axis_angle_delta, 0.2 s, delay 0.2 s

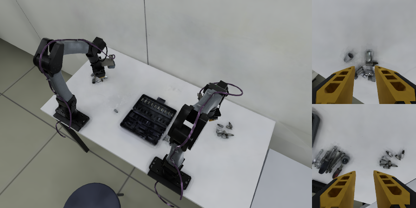R 299 -343 107, 3 -3 -100, 63 -78 4, 33. L 303 336 49, 13 0 -99, -66 -74 -9, 37. Camera -239 -376 1035, 45 27 -85, 51 -86 0

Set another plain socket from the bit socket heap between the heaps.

right position: 3.6 -8.2 -1.7; rotation: 0.00 -0.54 -0.84 6.1; gripper: 3.4
left position: -0.2 -0.1 0.1; rotation: 0.76 0.41 -0.51 1.3; gripper: 3.7
